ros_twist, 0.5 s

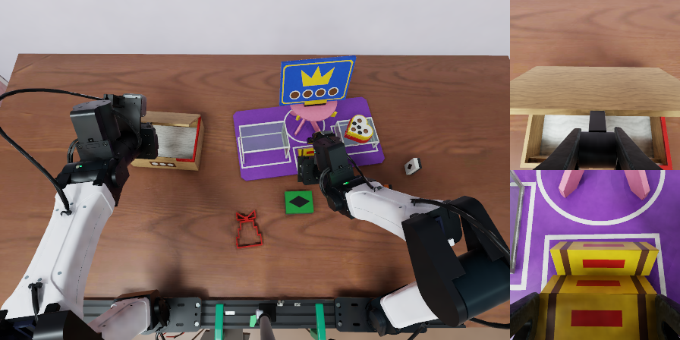R 377 -130 39, 63 8 -77, 11 -99 -2, 71. L 390 276 189, 73 -5 -68, -7 -100 0, 20. Camera 67 36 793, 35 -1 -94, 0 -100 1

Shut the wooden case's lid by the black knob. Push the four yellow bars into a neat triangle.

right_twist: {linear: {x: 0.000, y: 0.000, z: 0.000}, angular: {x: 0.00, y: 0.00, z: 0.00}}
right_gripper: {position: 0.030}
left_twist: {linear: {x: -0.057, y: 0.005, z: -0.109}, angular: {x: 0.00, y: 0.17, z: 0.00}}
left_gripper: {position: 0.000}
